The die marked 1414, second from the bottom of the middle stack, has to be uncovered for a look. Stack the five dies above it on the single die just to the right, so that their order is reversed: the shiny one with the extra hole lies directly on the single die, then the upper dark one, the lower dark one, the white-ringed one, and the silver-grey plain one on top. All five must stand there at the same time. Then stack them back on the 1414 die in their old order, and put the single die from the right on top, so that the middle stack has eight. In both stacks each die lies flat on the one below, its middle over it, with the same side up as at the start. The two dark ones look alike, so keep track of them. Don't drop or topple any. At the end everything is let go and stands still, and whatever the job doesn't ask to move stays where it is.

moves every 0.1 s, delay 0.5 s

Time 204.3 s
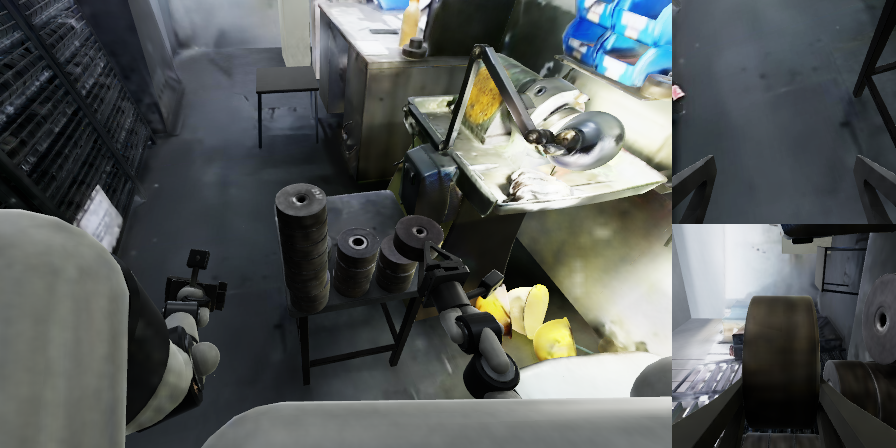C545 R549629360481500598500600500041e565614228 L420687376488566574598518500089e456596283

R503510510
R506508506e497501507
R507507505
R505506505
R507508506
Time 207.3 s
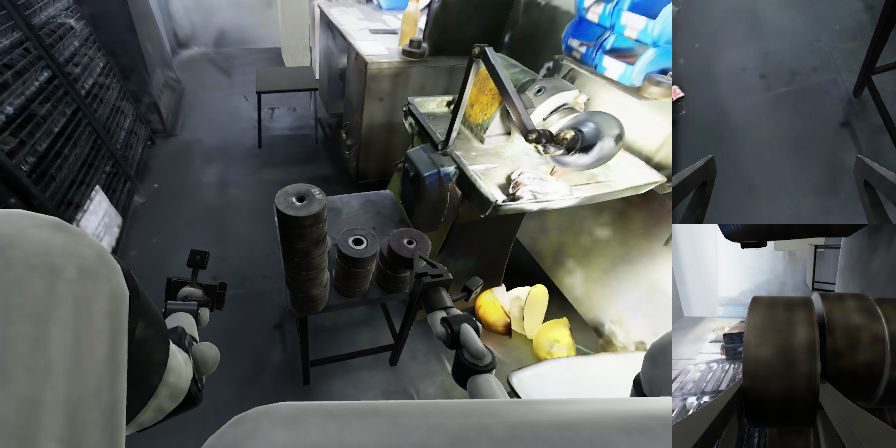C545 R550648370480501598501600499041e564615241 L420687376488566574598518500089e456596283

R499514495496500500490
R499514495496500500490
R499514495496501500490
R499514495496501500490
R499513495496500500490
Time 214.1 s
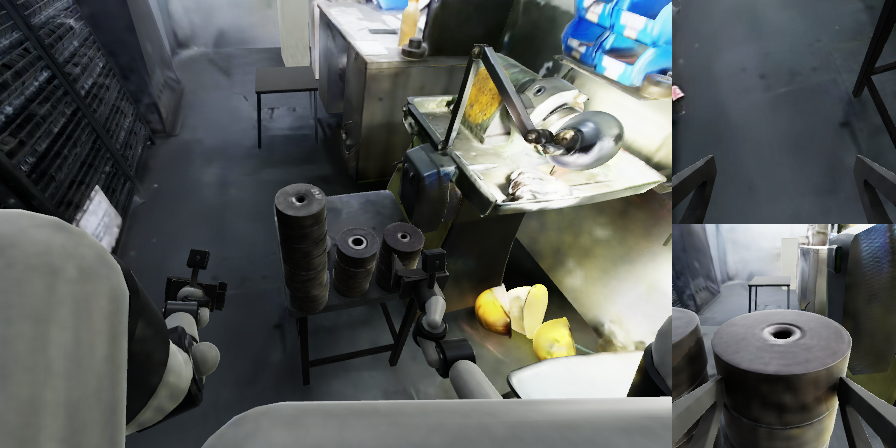C545 R546649376480501598598500520070e566614251 L420687376488566574598518500089e456596283

R471500490
R473501493e477505492
R475502495e474505493
R476500496
R481500497
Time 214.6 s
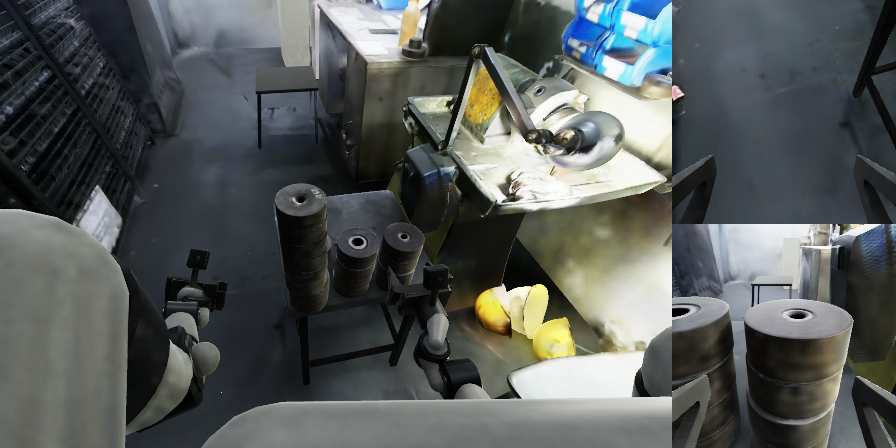C545 R543649366479500598598499521088e566615242 L420687376488566574598518500089e456596283

R491501498
R493502498e483502496
R492503498e480502495
R489504497
R493501499
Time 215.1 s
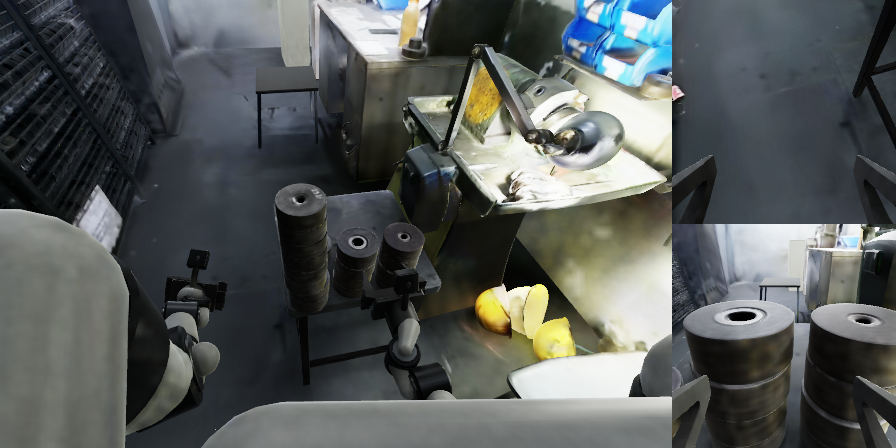C545 R530648363479500598598499521088e559616240 L420687376488566574598518500089e456596283

R493501499
R493502498e490501498
R496502498e496500500 Le501501500
R497503498
R498501499e502500502 Le501501500
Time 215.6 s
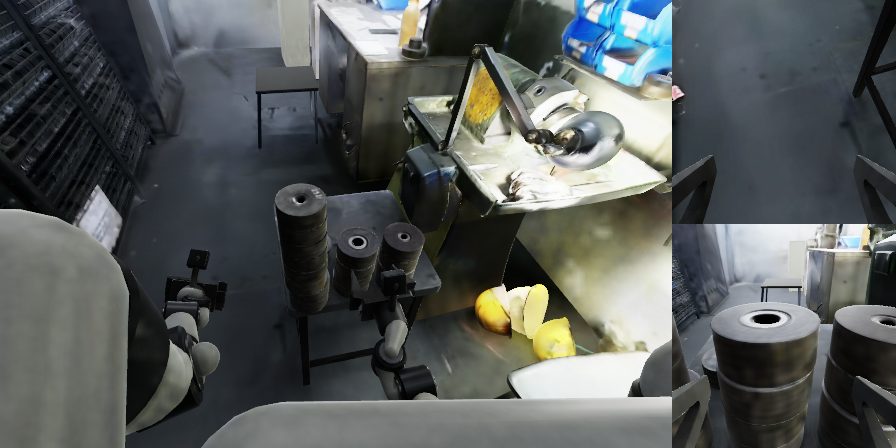C545 R524648362479500598598499521088e553616239 L420687376488566574598518500089e456596283

R499503499
R501503500
R502502500
R502501500
R502501500
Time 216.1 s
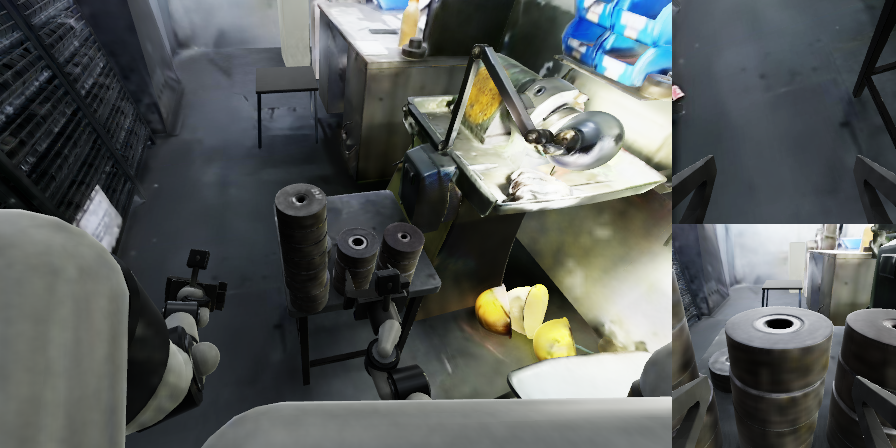C545 R521647362480499598598500520088e551616239 L420687376488566574598518500089e456596283

hold
hold
hold
R498501510
R496501520
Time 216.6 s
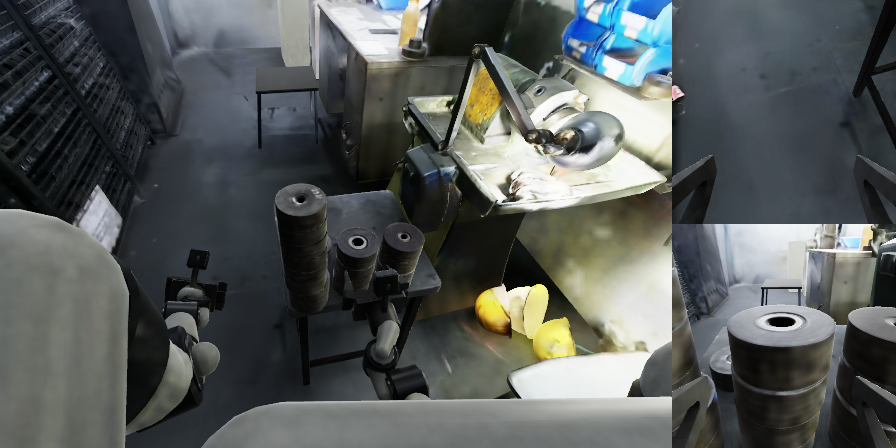C545 R521648362480499598598500520088e552616239 L420687376488566574598518500089e456596283

R495500527
R496494519e491499517 Le501501500
R498496518e489498516
R496500515
R495501514
R496496511
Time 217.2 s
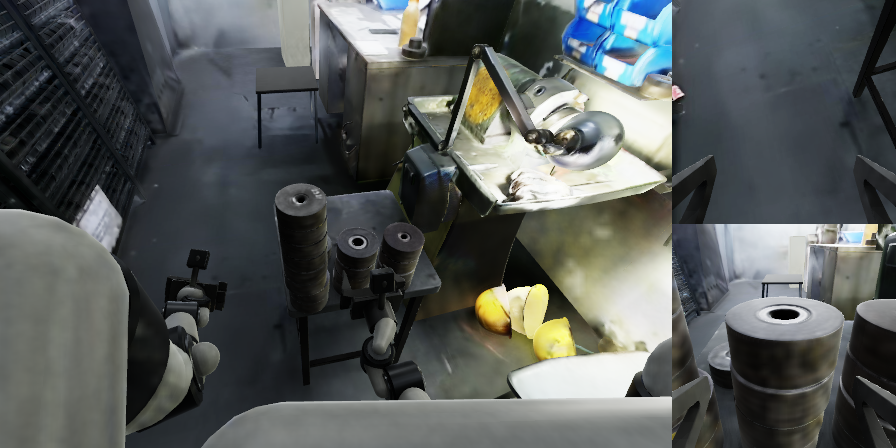C545 R520650365480502598598500520088e551616243 L420687376488566574598518500089e456596283

R498497509
R498499505
R498498503
R498498502501499500483
R498498503501499500483
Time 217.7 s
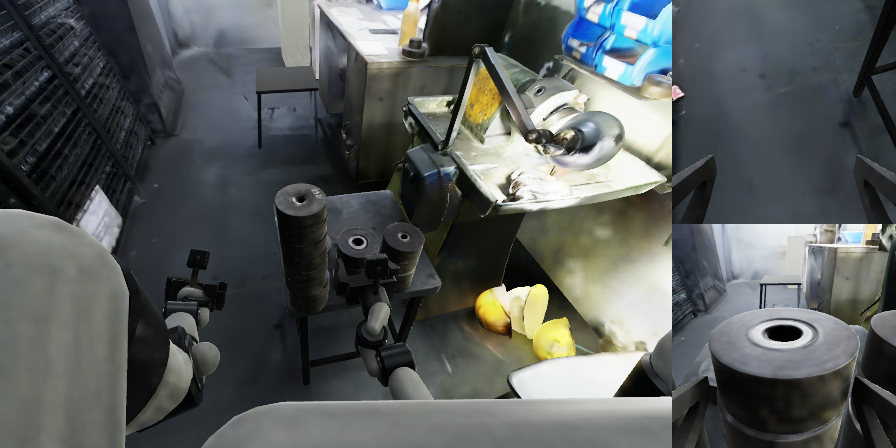C545 R518650373481501598598500519088e547615250 L420687376488566574598518500089e456596283

R497498503501499500484
R497498502501499500484
R498497502501499500484e504500503 Le501501500
R499497497
R501497493
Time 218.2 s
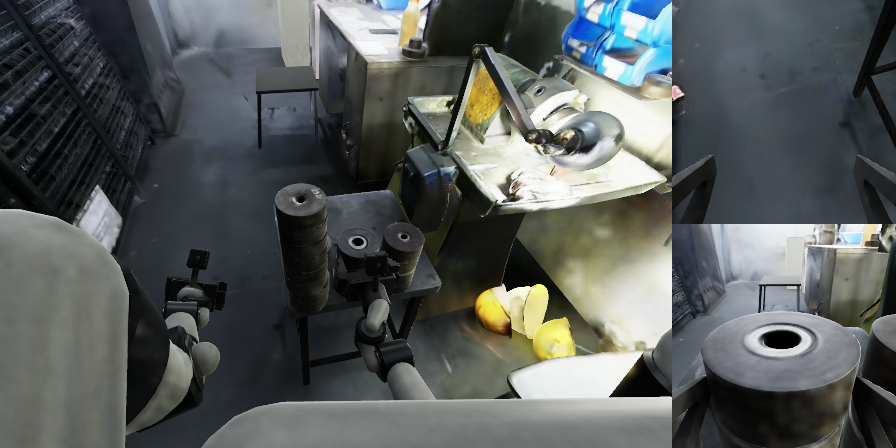C545 R518650374481501598598500519088e547615252 L420687376488566574598518500089e456596283

R501498485
R502496481e497504476
R501496486e501503484 Le501501500
R500497488
R500498492e507501494 Le501501500
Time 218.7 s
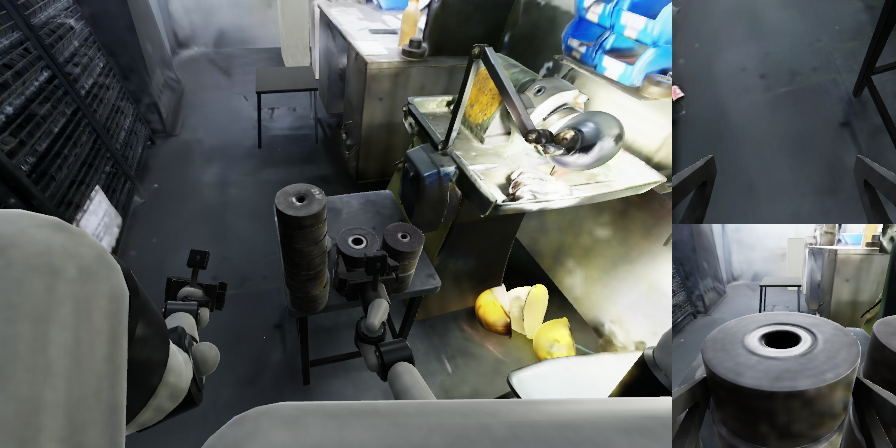C545 R518650374480501598598500520088e547615252 L420687376488566574598518500089e456596283

R501496490
R501495490
R501495491
R500496495501501501514
R500496496
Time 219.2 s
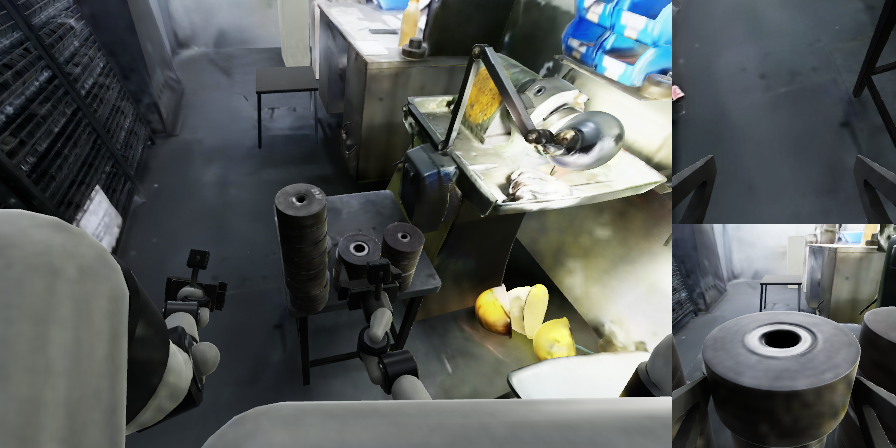C545 R519650369480502598598500520088e548616246 L420687376488566574598518500089e456596283

R500495498e503501498 Le501501500
R501499492
R502503486
R503503485
R502506488
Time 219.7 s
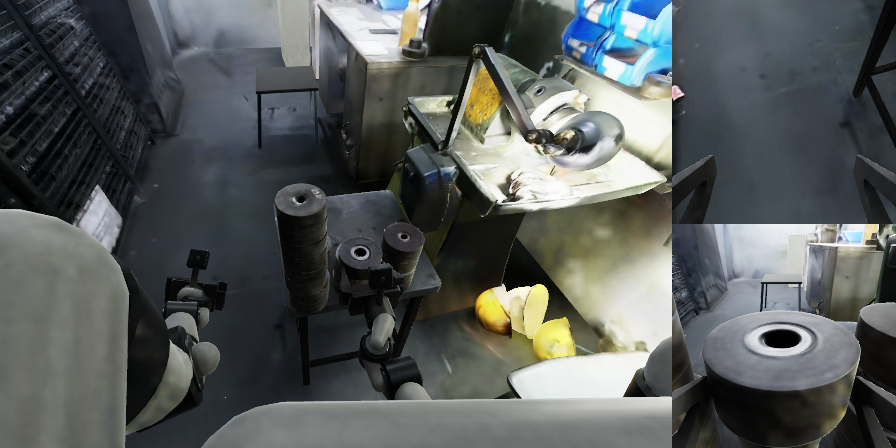C545 R519649366480502598598500520088e550616243 L420687376488566574598518500089e456596283

R501504493e503501495 Le501501500
R502501493500500504500
R502501491500500507500
R501502492499500505500e502500494 Le501501500
R500505491498500504500
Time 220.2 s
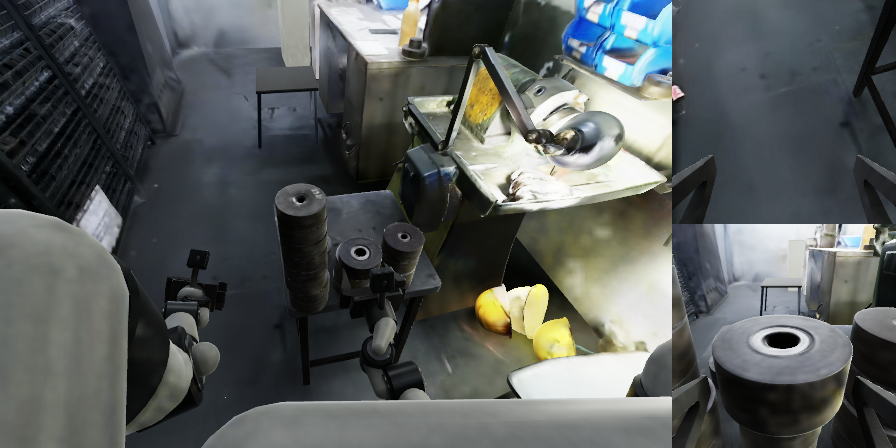C545 R520648363480500598598499520088e551616241 L420687376488566574598518500089e456596283

R501503491499500506500
R501504489498500508500
R500505491499499505500e502500493 Le501501500
R499504494
R499502496e505500499 Le501501500
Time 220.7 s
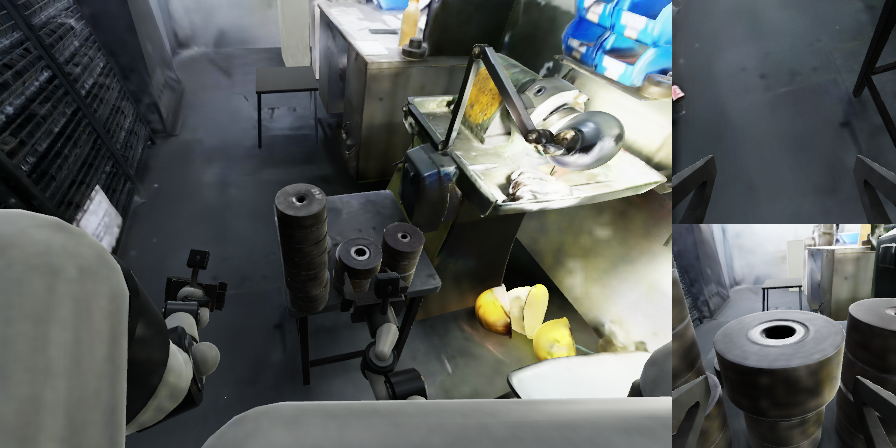C545 R521648361481499598598506519088e552616238 L420687376488566574598518500089e456596283

R499502497496500521500
R500502497496500521500e502500496 Le501501500
R499502497498500508500e508500500 Le501501500
R499501498496500521500
R503501499496500520500e505500499 Le501501500
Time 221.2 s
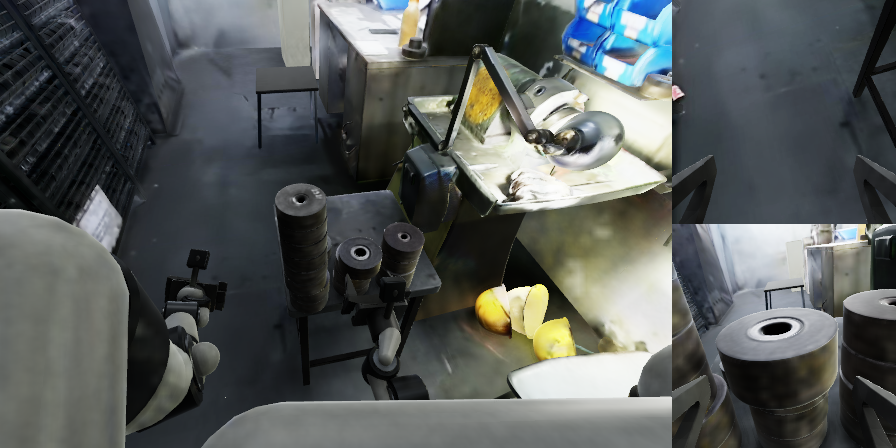C545 R521648358481499598597513519088e552616236 L420687376488566574598518500089e456596283

R500499500496500528500
R501503498496500520500e504500499 Le501501500
R499500498495500528500
R499501498496500520500e504500498 Le501501500
R499499499496500528500
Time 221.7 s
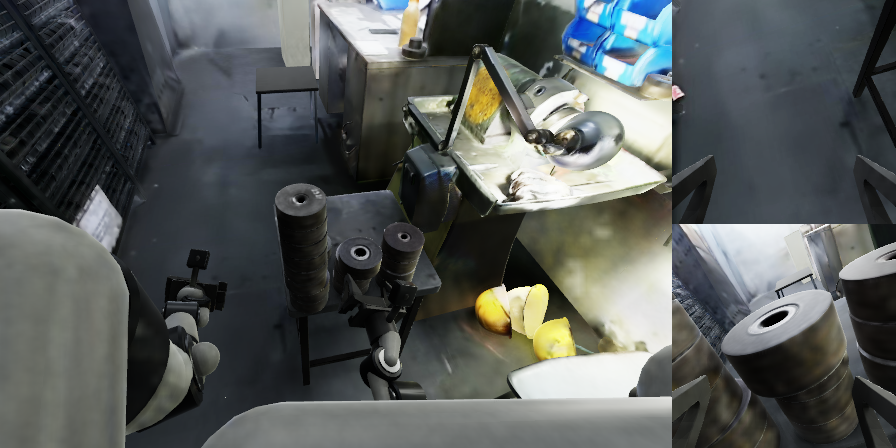C545 R521649357481500598588545517088e554616235 L420687376488566574598518500089e456596283

R501502499493500540500
R499500498495500529500e499500495 Le501501500
R502501498495501528500
R501501499496500520500e503500498 Le501501500
R500500499496500528500
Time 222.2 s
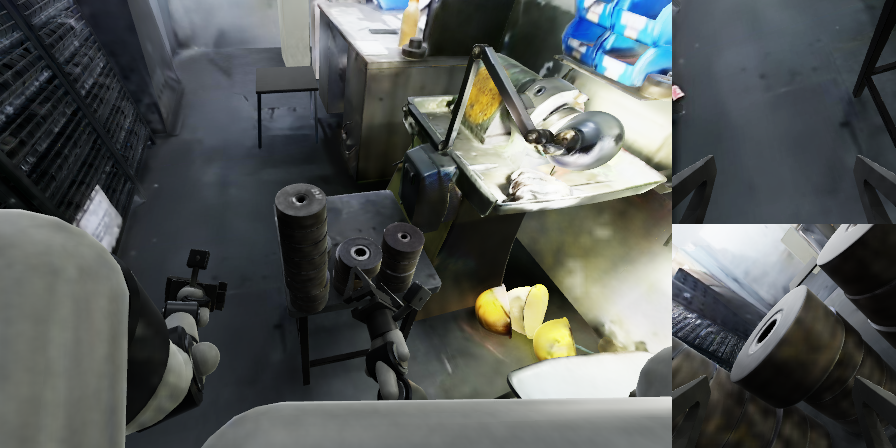C545 R521649358481500598561579512088e554616234 L420687376488566574598518500089e456596283

R501502499496500521500
R502501499499500508500
hold
hold
R499499506500501501487
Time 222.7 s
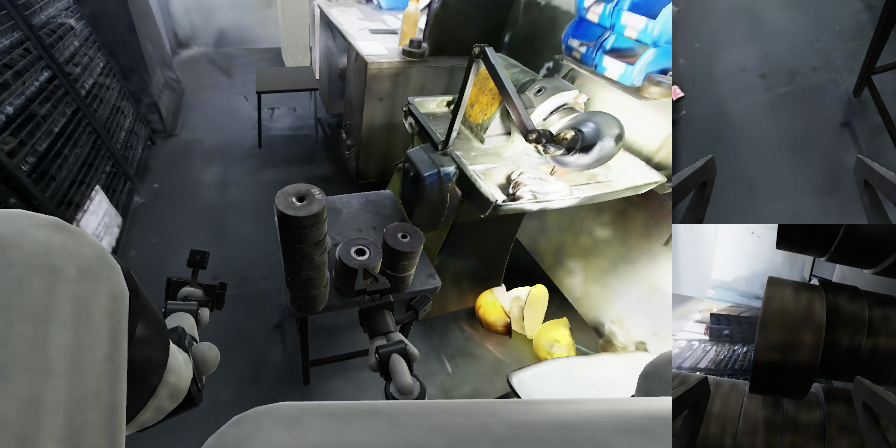C545 R520649358480501598513599502088e554616233 L420687376488566574598518500089e456596283

R499498513500501501487
R499497516500500500492
R500497516
R501500512499500500460
R500502508499501500460
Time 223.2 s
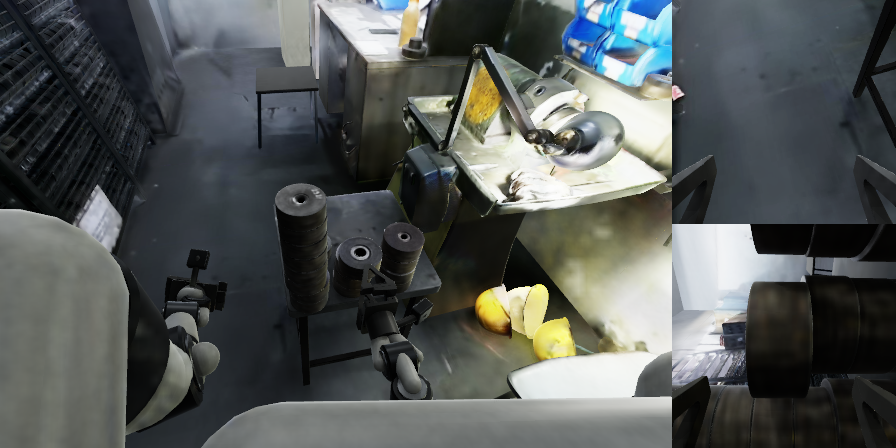C545 R521649358480501598501600500086e554616233 L420687376488566574598518500089e456596283

R500503503499501500466
R500499502500500500486
R500499502500500501486
R500500502500500500486
R499490506
